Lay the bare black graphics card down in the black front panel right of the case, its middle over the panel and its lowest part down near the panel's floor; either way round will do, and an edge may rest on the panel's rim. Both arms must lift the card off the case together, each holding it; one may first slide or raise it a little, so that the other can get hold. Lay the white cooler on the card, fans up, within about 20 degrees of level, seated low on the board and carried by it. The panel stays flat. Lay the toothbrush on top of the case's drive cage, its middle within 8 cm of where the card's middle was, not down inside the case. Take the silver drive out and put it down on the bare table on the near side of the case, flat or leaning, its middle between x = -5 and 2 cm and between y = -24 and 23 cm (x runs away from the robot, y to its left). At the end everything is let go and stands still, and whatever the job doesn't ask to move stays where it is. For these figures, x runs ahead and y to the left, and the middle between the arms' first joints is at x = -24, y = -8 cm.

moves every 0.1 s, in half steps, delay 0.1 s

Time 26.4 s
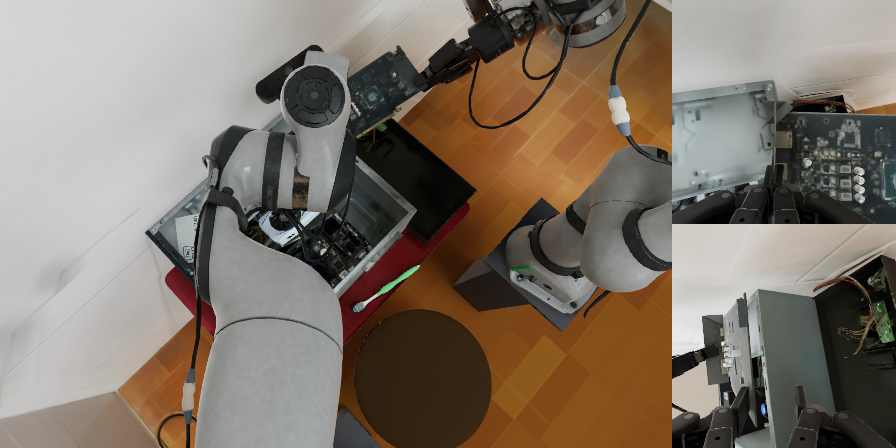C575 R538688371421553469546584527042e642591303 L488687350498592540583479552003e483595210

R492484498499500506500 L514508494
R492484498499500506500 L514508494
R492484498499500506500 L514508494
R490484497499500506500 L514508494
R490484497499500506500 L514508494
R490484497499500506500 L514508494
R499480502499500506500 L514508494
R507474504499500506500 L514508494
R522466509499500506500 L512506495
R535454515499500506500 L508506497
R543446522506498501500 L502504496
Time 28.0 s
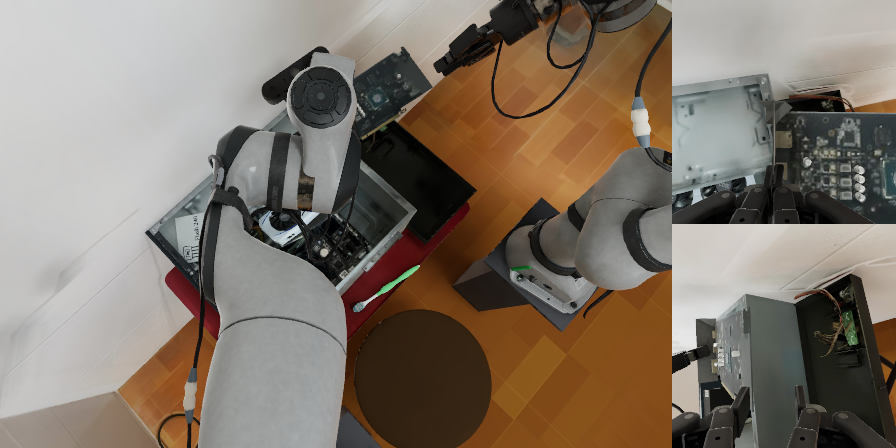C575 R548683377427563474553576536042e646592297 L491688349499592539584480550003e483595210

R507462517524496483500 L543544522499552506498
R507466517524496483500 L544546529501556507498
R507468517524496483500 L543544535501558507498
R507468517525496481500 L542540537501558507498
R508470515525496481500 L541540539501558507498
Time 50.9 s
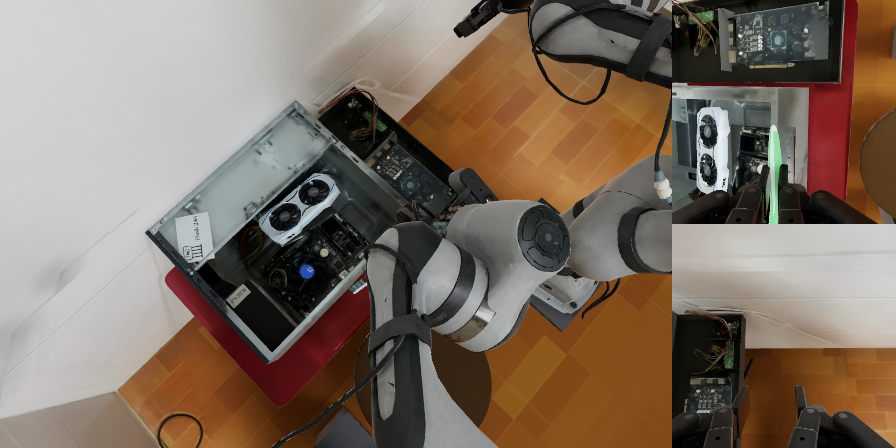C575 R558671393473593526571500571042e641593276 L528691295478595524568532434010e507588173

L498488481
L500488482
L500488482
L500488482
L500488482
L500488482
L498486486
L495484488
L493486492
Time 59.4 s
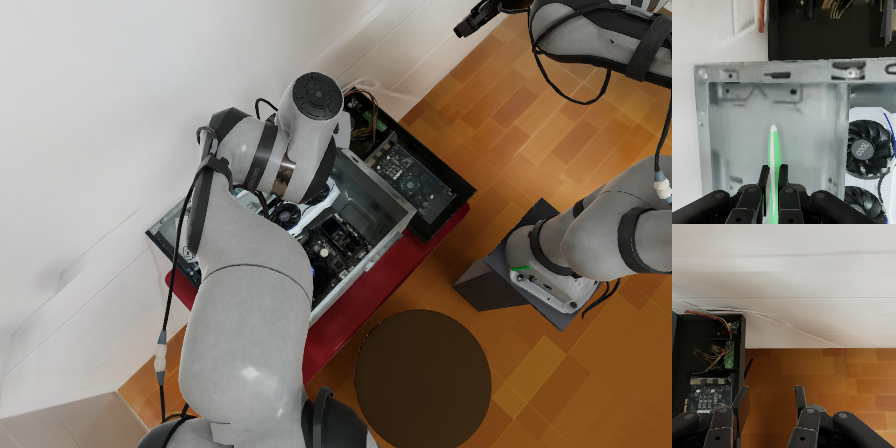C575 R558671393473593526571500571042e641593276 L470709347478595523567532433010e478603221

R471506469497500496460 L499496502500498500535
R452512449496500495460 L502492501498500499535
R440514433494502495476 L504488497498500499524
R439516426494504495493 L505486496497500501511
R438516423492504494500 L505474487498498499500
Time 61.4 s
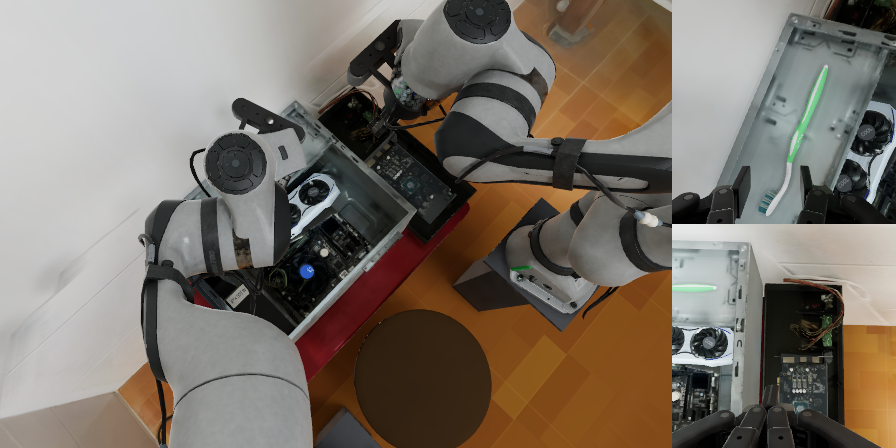C575 R518683347483597517569499572000e632590280 L455694330488591539590526466045e485590198

R441520418493506496500 L447494415514478489500
R440520420493506496500 L448494417514478489500
R440522420495506497500 L448494417516478490500
R436522418494504499500 L448494417516478490500
R437522421496504500500 L450494418516478490500
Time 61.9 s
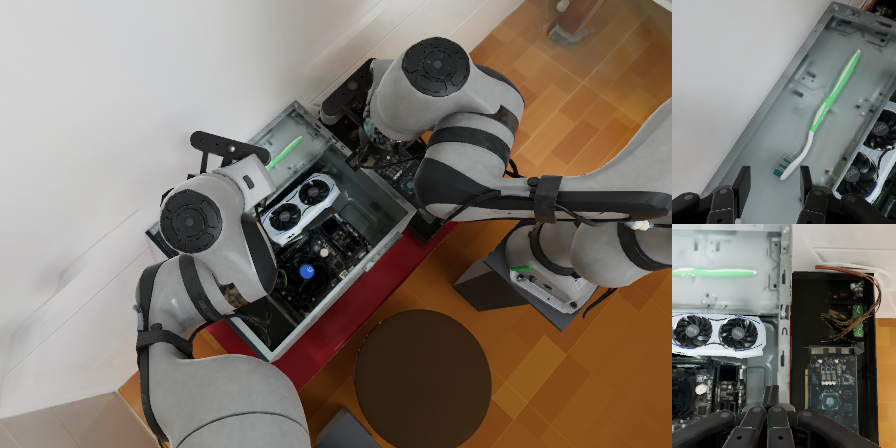C575 R509687332485597517569498572000e627589281 L445694321490588547596520482045e488588192

R437530421496504500500 L451498419514478489500
R438538423496506500500 L454498423515478488500
R440542429496506500500 L459500427516478490500
R443558444496504500500 L461506431516480490500
R447572459 L466510435514480489500
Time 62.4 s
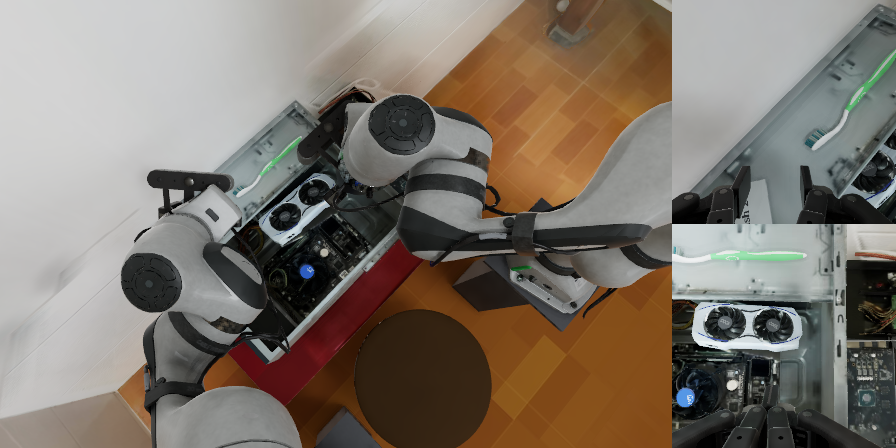C575 R500693318484598515570500572000e620588284 L435694312490583554599512499045e489588187

R451578473 L468512439513482491500
R459588488 L472514445513484493500
R466590501 L478514451513486493500
R472582511 L485514459510488494500
R478572513 L488514462507490495500
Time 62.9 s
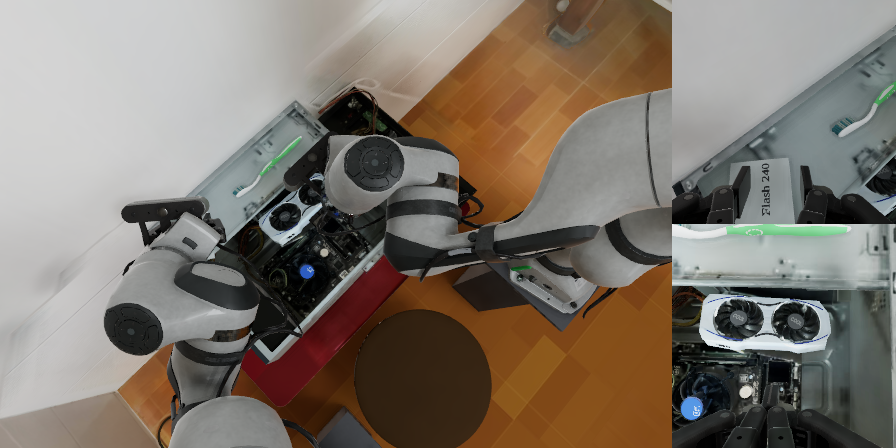C575 R493707313484598515569501572000e608587290 L428697305489579560599505511045e489587186

R482562513 L490514468506492496500
R484548510 L490514470505494498500
R485538508 L491514473503496499500
R487530507 L492516476503496499500
R487524507 L494516477
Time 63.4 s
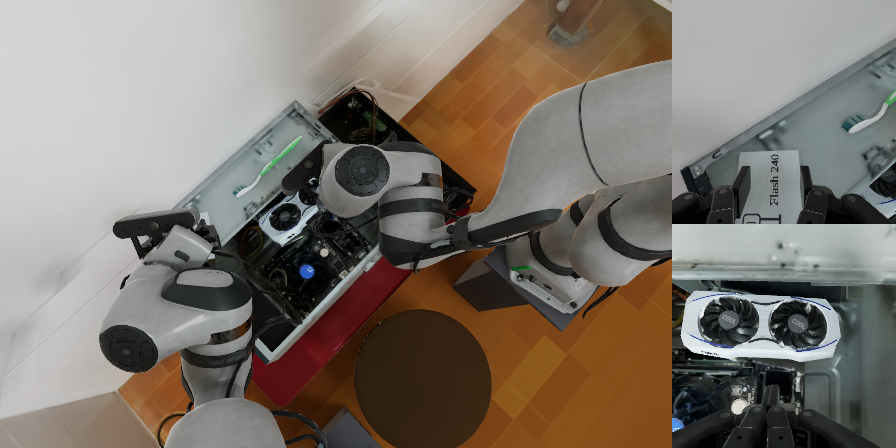C575 R492718315485598514569501572000e599588297 L425699302489577562599501516045e488587186

R487518507 L497514480
R487516507 L497512480502496501500
R487516507 L496512482
R488514505 L496510482
R488514505 L497510483
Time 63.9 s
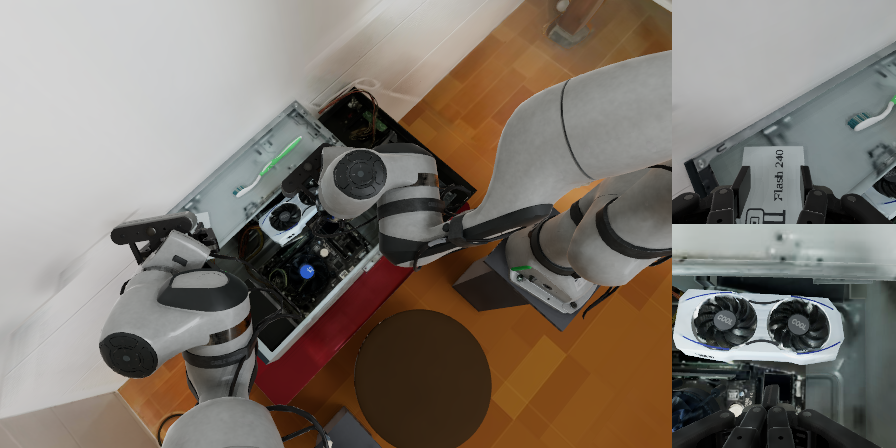C575 R491721315485598514569500572000e597589299 L424700301488577563598500518045e488587187

R487514507 L498508486
R487510507 L498508486
R489506508 L500508487
R489502508 L498508486
R489500508 L498506486
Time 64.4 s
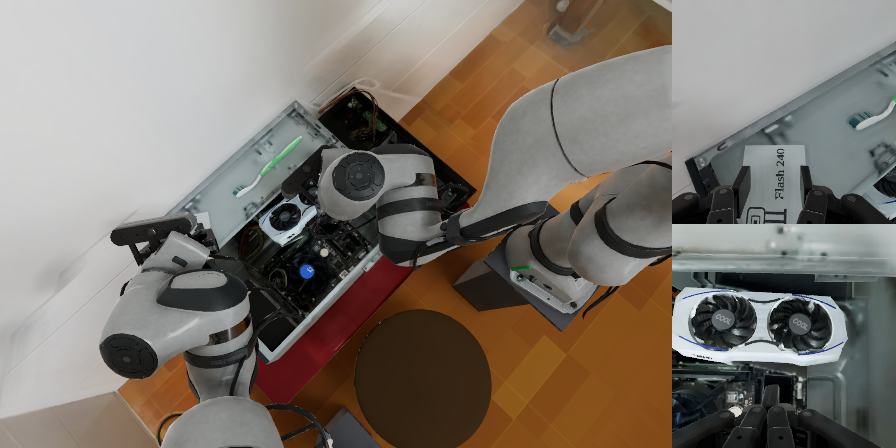C575 R491723315485598514569500572000e595589301 L424700301488577563598500518045e488588187

R490500506 L498506486
R490502506 L500506487
R492502507 L500506487
R492502507 L500506487
R492502507 L498506486
R492502507 L498506486
R492502507 L500506487
R491502504 L502506487
R493502501 L502506487
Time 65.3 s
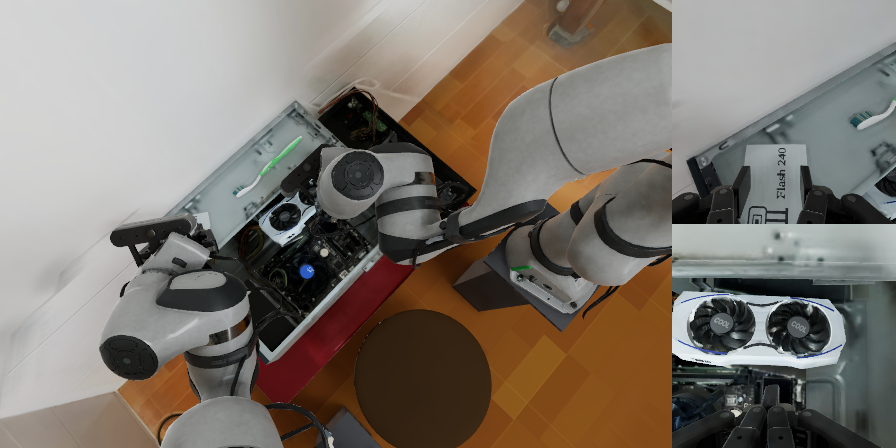C575 R490723316485598515570500571000e595589301 L424700301488577563598500519045e488588187

R496500498 L502506487
L502506487
L501506489
L502504492
L503500495
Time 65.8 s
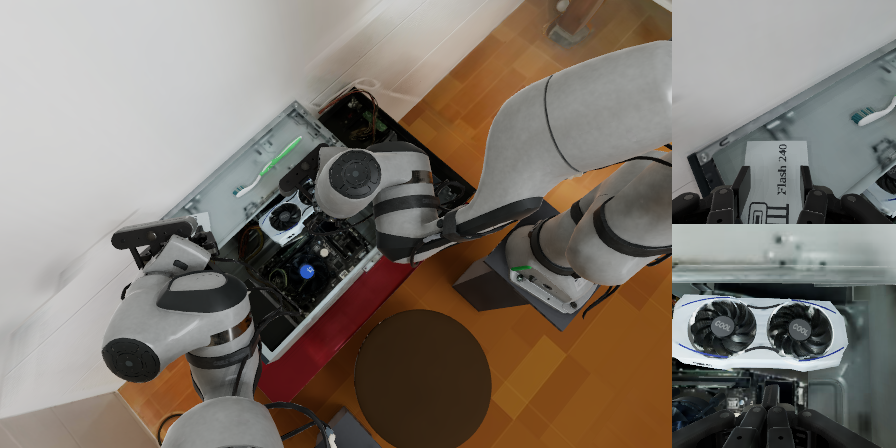C575 R489724316485598514570501571000e594590302 L424701300487577563598501519045e488588187

L502498496
L502498496
L502498496
L502498496
L501498498
L501498498
L501496498
L501496498
L501496498
R495504511505500503500 L501496498501500498533
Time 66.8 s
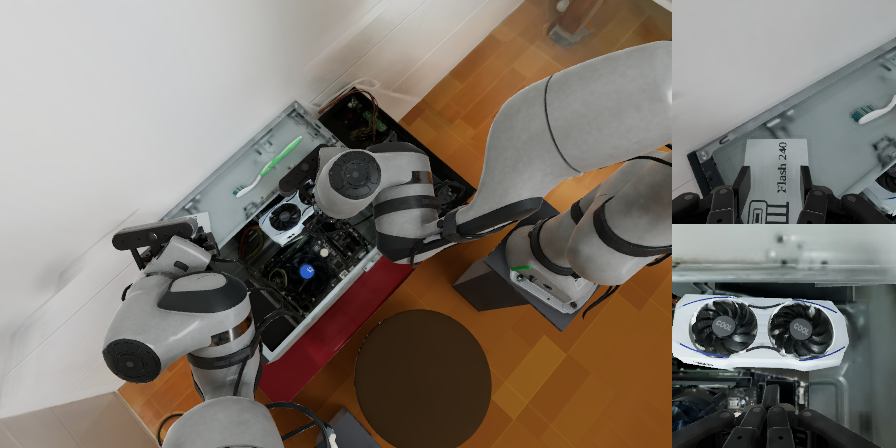C575 R489723316485598514571501571000e594590302 L424701300487577563598501519045e488588187

R487508520511500510500 L501496498501500498533
R473516536520500519500 L499500506501500498533
R461526545526500529500 L500504513501500498520
R461536545523500530500 L497510528501500498507
R470538527514498525500 L495510527
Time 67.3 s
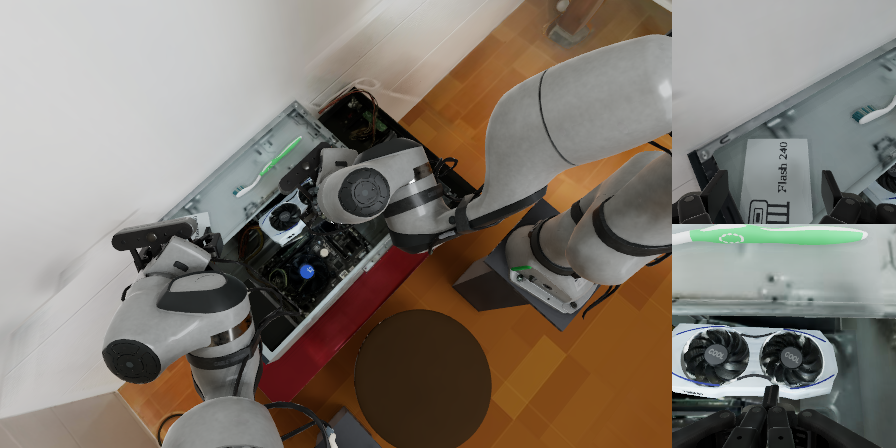C575 R486723323476593529571497570000e592590304 L424701300487577563598501519079e487588187

R465538525514498525500 L489514539
R458534526518498527500 L485518542
R462526517514498521500 L485514537
R461530523516498522500 L486516536
R457534532521496524500 L488516532
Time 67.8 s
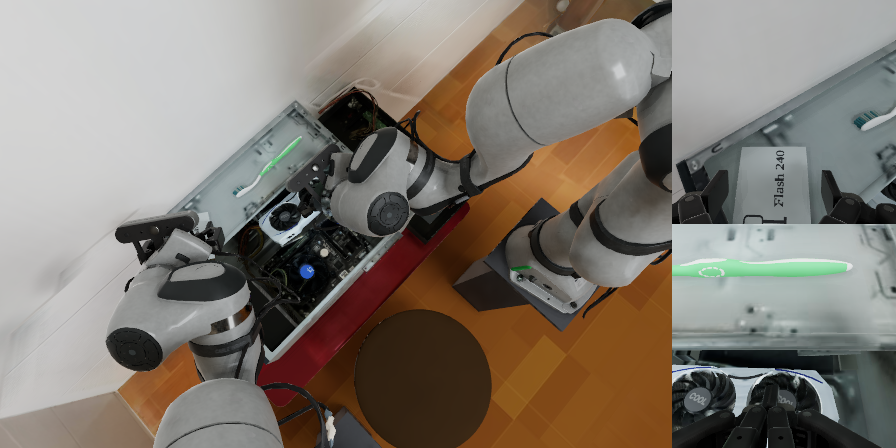C575 R481728331460582541572499570000e586593310 L424704303488577563598500519079e485588191

R451538543527498530500 L490516529
R453550539522498523500 L490516524
R456558534517498515500 L492514521
R462560526508498506500 L494514517
R469560522 L495512515
